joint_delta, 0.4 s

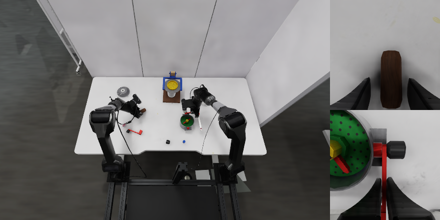R joints 25 119 -85 2 61 -73, 363 -129 69, -1 7 -100, 100 10 -1, 5. L joints 1 113 -59 -52 35 98, 382 224 23, 24 -44 -86, -81 -58 7, 42. Camera -151 46 1043, 47 0 -88, 2 -100 1

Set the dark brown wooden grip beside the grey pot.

R500500500500500500495 L500501505499500502499
